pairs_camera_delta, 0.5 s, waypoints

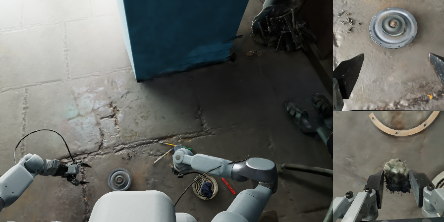R 73 356 1361, -1 47 89, 98 -16 10, 33. L -409 340 1262, 68 32 66, 2 89 -46, 81. Camera 1453, 2 -46 -89

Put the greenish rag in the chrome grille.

R: position x=+139 y=+25 z=+0 rotation rx=+0.4 ry=-0.4 rz=-0.2 grip=-33 | L: position x=-1 y=+0 z=+0 rotation rx=-0.1 ry=+0.7 rz=+0.0 grip=+1
